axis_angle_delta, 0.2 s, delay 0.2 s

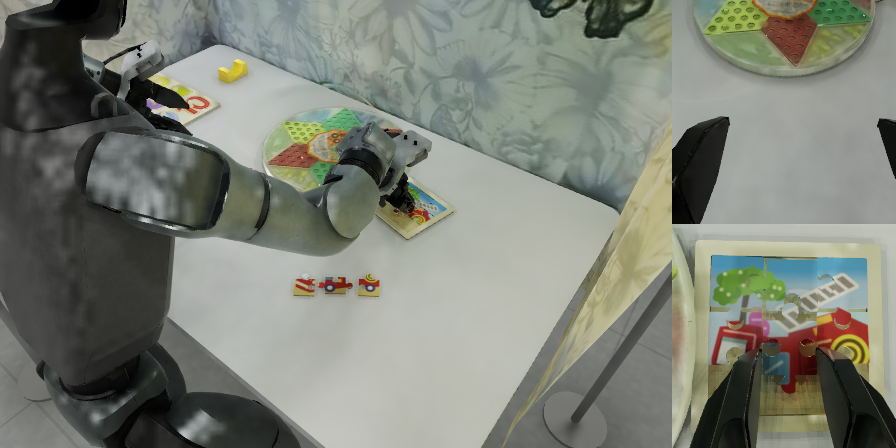R 395 -133 17, 53 -13 -84, -22 -98 1, 28. L 234 187 127, 65 -48 -58, -59 -81 1, 81. Camera -156 -451 579, 55 46 -70, 64 -77 0

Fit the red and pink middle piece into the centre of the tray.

right position: 0.5 -0.1 0.2; rotation: 0.36 -0.67 -0.65 0.7; gripper: 4.0
left position: 0.0 0.0 0.0; gripper: 8.2
